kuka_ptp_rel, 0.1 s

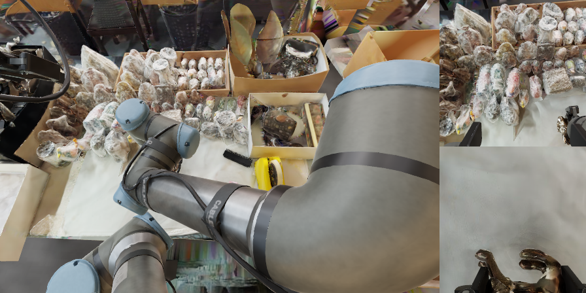R joints -23 -119 -98 -57 88 152, 366 193 42, 1 -9 -100, -100 -8 0, 73. L joints -46 -55 -109 -85 72 42, 379 369 434, 49 0 -87, -2 -100 -1, 88. Camera 81 -4 750, 45 3 -89, 5 -100 -2

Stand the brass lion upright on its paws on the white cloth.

R: PTP_REL {A1 -0.81, A2 0.70, A3 -2.61, A4 5.37, A5 1.97, A6 -0.61}
R: GRIP(51.6)
